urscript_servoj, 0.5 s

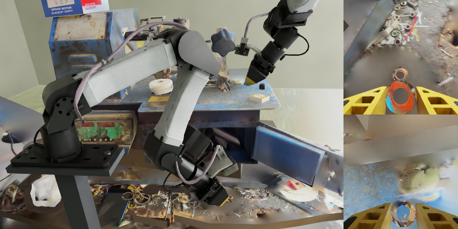R joints 17 138 103 -39 -34 -60, 462 -69 277, 6 62 -78, 99 -13 -3, 23. L joints -51 167 45 73 10 10, 204 17 31, 28 -61 -74, -91 -42 0, 27. Camera -409 4 545, 90 19 -40, 17 -98 -9
servoj([0.2995, 2.4048, 1.8062, -0.6839, -0.5983, -1.0436]) # right
rq_move(193) # right
servoj([-0.8865, 2.9109, 0.7870, 1.2745, 0.1708, 0.1809]) # left
rq_move(182) # left

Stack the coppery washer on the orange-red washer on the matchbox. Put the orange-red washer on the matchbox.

servoj([0.2991, 2.3463, 1.8350, -0.7165, -0.6153, -1.0438]) # right
rq_move(206) # right
servoj([-1.0917, 2.5068, 0.5832, 1.1264, -0.1198, -0.1424]) # left
rq_move(195) # left
